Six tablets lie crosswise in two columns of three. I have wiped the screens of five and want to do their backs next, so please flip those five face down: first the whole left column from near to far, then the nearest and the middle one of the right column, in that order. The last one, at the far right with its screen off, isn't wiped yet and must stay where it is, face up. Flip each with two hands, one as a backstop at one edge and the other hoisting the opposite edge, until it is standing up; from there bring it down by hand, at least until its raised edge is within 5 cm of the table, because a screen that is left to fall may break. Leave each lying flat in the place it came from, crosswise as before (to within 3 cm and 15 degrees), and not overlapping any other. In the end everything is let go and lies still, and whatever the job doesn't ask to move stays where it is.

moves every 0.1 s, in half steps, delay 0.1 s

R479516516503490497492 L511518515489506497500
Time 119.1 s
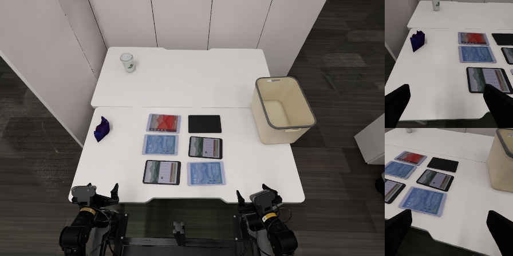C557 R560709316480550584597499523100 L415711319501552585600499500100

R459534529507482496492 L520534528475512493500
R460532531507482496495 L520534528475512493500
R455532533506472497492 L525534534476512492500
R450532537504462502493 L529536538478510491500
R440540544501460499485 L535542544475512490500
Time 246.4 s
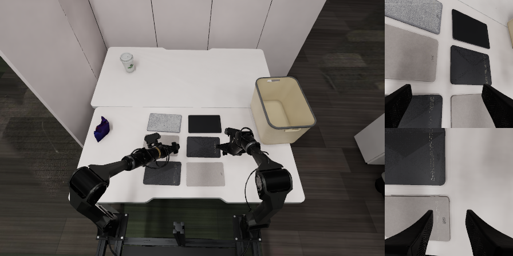C557 R549746371488598516599513494042 L474740375537573557589455500095

R498472450497498497518 L448484450493498522500
R498466442497498497509 L436478442492498527500
R498476456 L451488458493498520500
R498478456497500497517 L450488457491498519500
R496474452496500496517 L446484452488498519500
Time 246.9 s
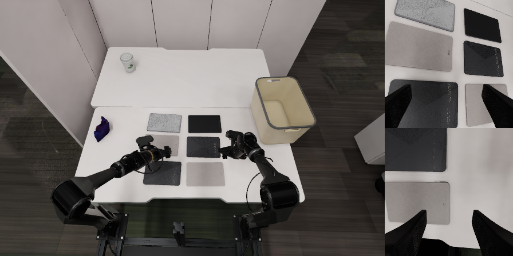C557 R549738363489598516599511496064 L464734367527578556594467501095

R497468443496498496508 L436478442485496522500
R498478456 L453488454488496516500
R499480455497500497515 L451488453485496516500
R499476452499500496515 L447484448484496518500
R500468443499500496508 L438478441482496519500
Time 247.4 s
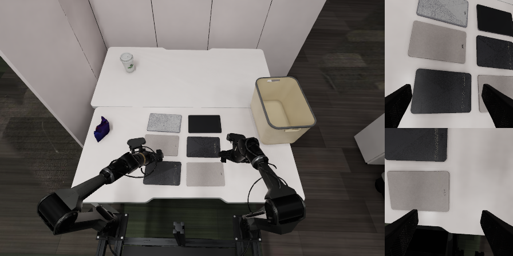C557 R549731355491598517600509498086 L454729358517583553597477503095

R499478457 L454482455485496513500
R499478457499500496509 L454478455484498512500
R498476453500500497508 L451472455482498513500
R499470449502498496505 L447468451481498515500
R500480462 L459476461483498511500
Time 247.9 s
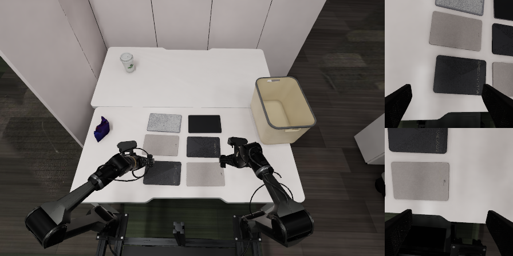C557 R549723346493598520600507499098 L443724349508589545599488506095

R500486467504500499500 L466482466484500509500
R498486472508500500500 L472484469484502506500
R498486474511500503500 L473482470484504506500
R498490477510502502500 L476484473486504505500
R499496482506502500500 L483486478488502505500
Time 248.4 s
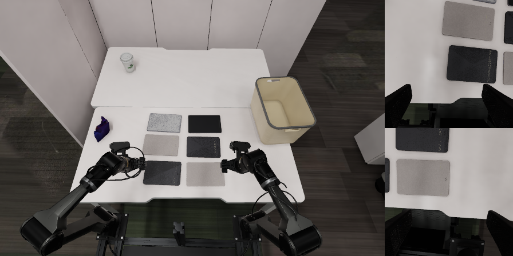C557 R550718341493596526600507501099 L436720343503593537600494505095

R498498486504502502500 L488490481493504501500
R499498487504500502500 L489490483496506498500
R498498486504500502500 L489490485499508499500
R498498486504500502500 L488494484499510499500
R499500487504502502500 L488498481496510498500
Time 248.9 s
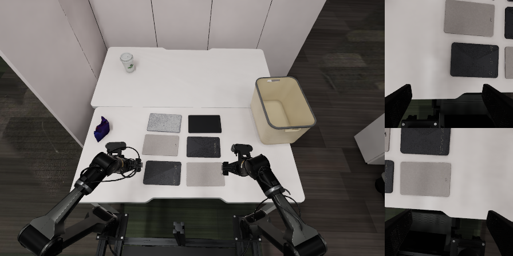C557 R550716338491594532600509501099 L433718341505593537600495501095

R499502490 L491502481494506500500
R499506493 L496506484494504500500
R497508494 L499506487494502500500
R497508497 L501506489493500501500
R497508497 L500506492493500498500
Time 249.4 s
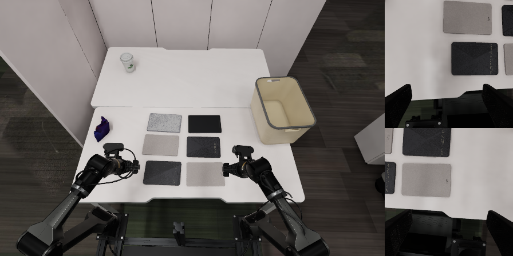C557 R550715337491593534600510501099 L432717340507592538600494496095

R497508497 L500506492493498498500
R497508497 L502506493494500500500
R499506499 L502504496
hold
hold
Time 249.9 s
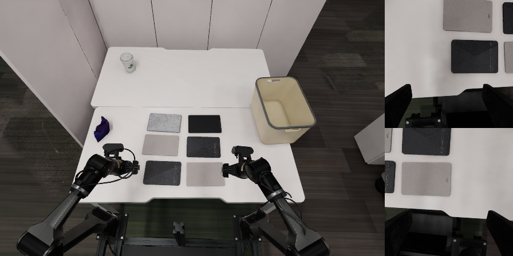C557 R549715337491594533600509500099 L432717339507593536600494497095

hold
hold
hold
hold
hold
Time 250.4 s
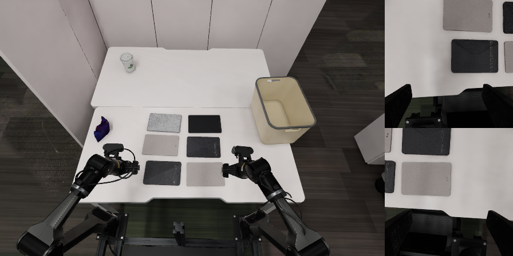C557 R549715336491594533600509500099 L432717338507593536600494497095

hold
hold
hold
hold
hold
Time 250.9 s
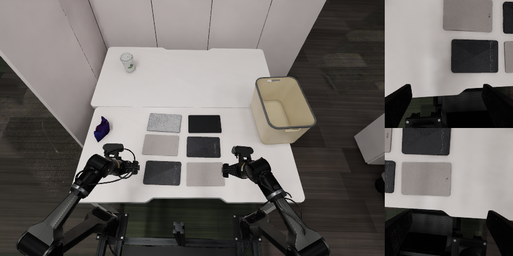C557 R549715336491594533600509500099 L432717338507593536600494497095

hold
hold
hold
hold
hold
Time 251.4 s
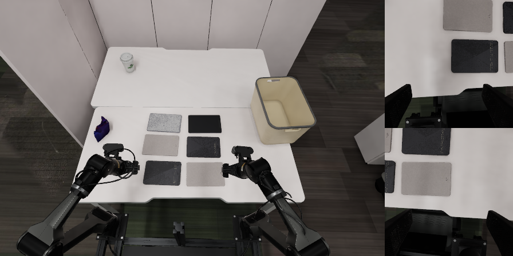C557 R549715336491594533600509500099 L432717338507593536600494497095

done
